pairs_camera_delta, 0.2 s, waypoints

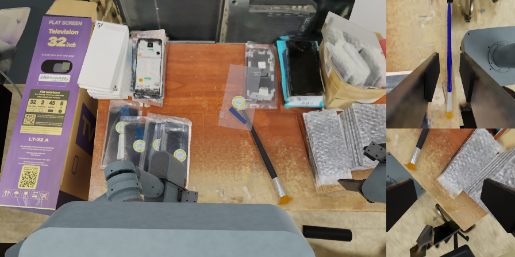R 353 84 782, -19 13 97, 67 -71 22, 88. L -10 181 881, 37 35 86, -12 94 -33, 28. Camera 927, 0 -30 -95

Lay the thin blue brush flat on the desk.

R: position x=+1 y=+0 z=+0 rotation rx=+0.2 ry=+0.2 rz=+0.2 grip=+1 | L: position x=-2 y=+3 z=+10 rotation rx=-0.3 ry=-0.2 rz=+0.1 grip=-1
